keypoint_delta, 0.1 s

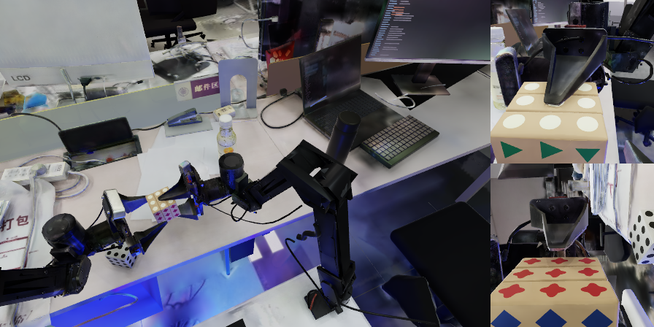R -188 586 382, -93 1 -37, 2 100 -2, 57. L -211 585 367, 84 1 55, 55 -2 -84, 88. Camera 750, 1 75 66, 100 -1 0

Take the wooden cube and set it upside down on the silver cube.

R500500500501542499499459501 L507502505499498502497499501
